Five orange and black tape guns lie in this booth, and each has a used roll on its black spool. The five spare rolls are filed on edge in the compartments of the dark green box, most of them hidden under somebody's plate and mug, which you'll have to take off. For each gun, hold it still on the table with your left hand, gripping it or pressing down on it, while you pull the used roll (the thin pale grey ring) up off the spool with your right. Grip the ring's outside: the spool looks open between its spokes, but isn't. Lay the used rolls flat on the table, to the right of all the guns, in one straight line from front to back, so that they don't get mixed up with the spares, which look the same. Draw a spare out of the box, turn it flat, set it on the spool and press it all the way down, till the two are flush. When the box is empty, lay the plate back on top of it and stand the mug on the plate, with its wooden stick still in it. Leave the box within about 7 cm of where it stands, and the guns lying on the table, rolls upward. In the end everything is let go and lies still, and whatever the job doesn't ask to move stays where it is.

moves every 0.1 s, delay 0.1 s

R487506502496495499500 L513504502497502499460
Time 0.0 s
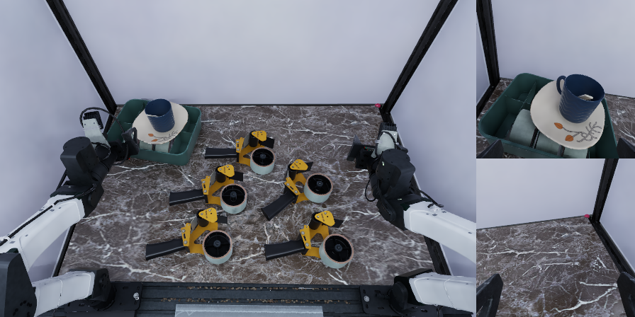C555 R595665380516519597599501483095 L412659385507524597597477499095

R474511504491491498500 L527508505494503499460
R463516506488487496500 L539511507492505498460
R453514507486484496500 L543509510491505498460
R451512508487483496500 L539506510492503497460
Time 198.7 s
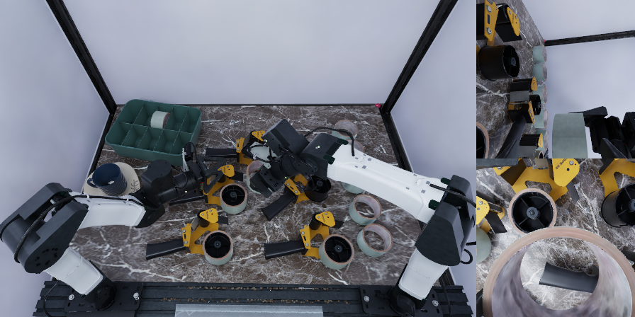C555 R514674353458586529561503579087 L487673364585516551519402499067

R501504499 L473502528503505526500
R501504499 L472501528503505525500
R501504499 L470501527503505525500
R501503499 L470502526503505525500
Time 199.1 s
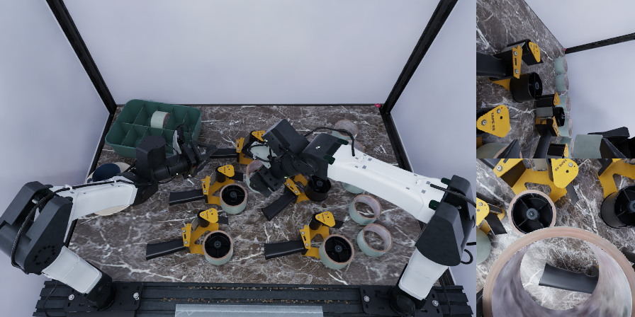C555 R514674353458586529561503579087 L478673375579531552540408495067

R501503499 L470506525502505525500
R501503499 L470510526501504525500
R501503499 L469514526500504525500
R513503502500500501490 L468514527500504525500
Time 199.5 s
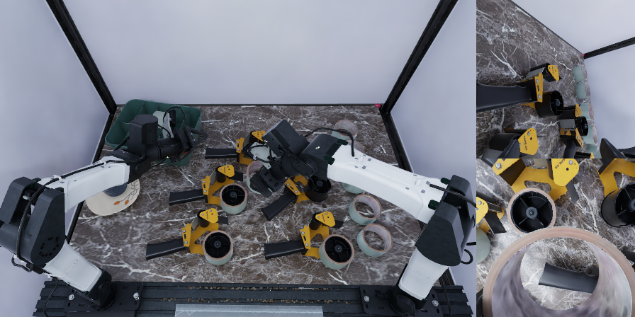C555 R514674353458586529561503579087 L470672386572544553557419489067

R525505505 L467512528501503524500
R536506507501500502490 L466511529502502524489
R538502510502499503490 L465512528502502524489
R534500509503497504490 L464512529502502524492
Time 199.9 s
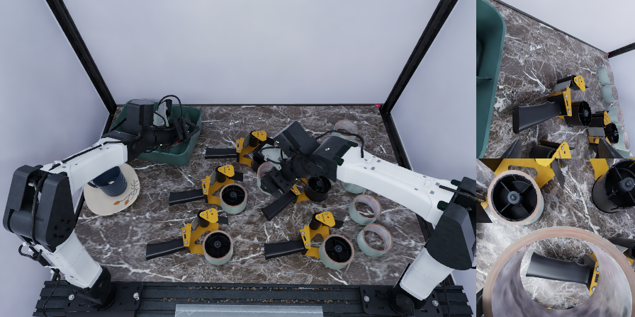C555 R524678354461587530564503577087 L461674397563556554572432486060

R531501508503496504490 L464512530502501523500
R530503507503495504490 L463512530502501523500
R531504507503495504490 L463512529502501522500
R531504507503495504490 L463512529502501522500
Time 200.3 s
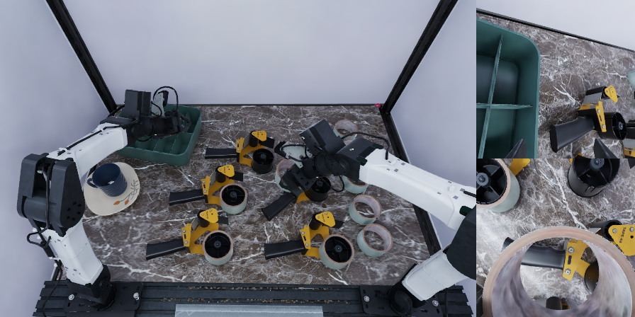C555 R537679357460586532565502576087 L452678407552565556583447484056

R531504507503495504490 L463512529502501521500
R530504507502494504490 L463511529501501521500
R530504506502494504490 L463511530501501521500
R530506506502494504490 L462511530501501521500
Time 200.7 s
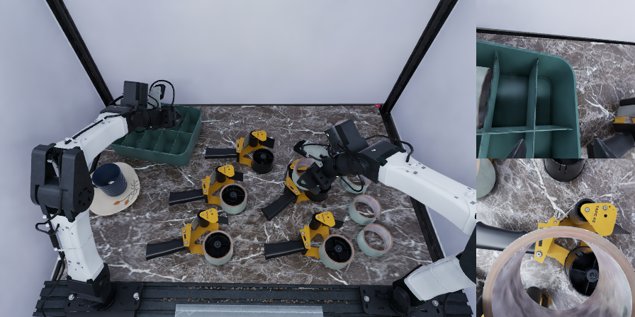C555 R550681359459585534567502575087 L443682418540570559591463482056

R530508505502493504490 L462511529501500521500
R525512504502493504490 L464511526501500520500
R518513503502493504490 L467509522501500518500
R511513502502493504490 L471506517500500516500
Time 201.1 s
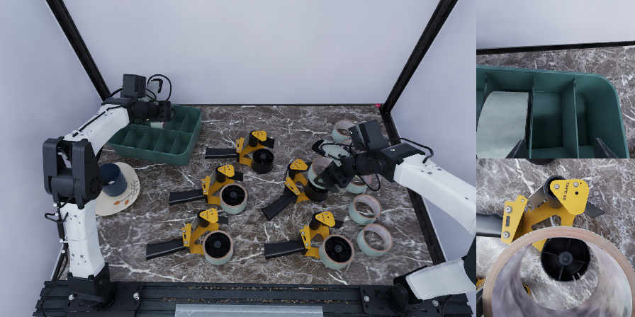C555 R563685362458584535567503574087 L435686429528574561596480481056

R502507501502493504490 L478502510499500512500
R496507501502493504490 L481500508499500510500
R493508500502494503490 L483500506499500509500
R493512499501495503490 L483500507499500508500
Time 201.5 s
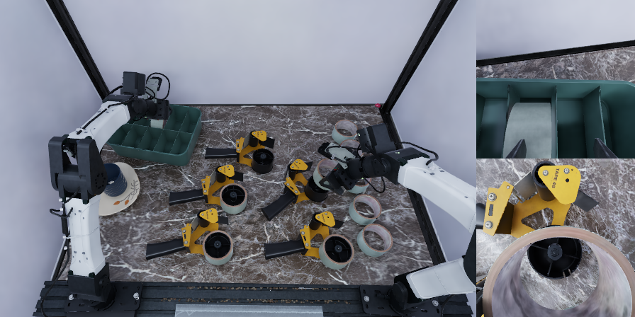C555 R566688362457583535566502575087 L430688434521575562597489480056

R494512499500496502490 L483501506499500508500
R494511500500496503490 L484500505499500507500
R494510501500496503490 L484500505499500507500
R495512500499496502490 L485498505499499506500
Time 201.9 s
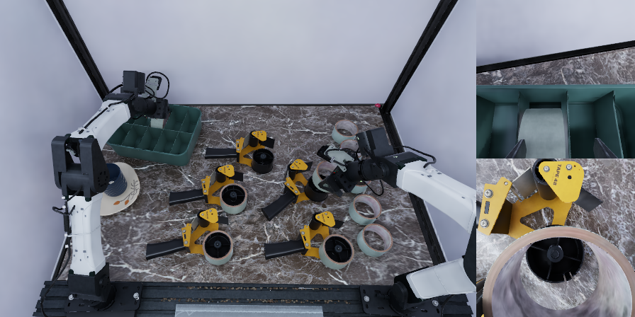C555 R566690362456582536565501576087 L428689436518576563598495479056

R494513499498496502490 L485498505499499506500
R494512499498497502490 L487498502499499505500
R495511499498497502490 L490498500498499504500
R495510498497497502490 L491498498498499503500
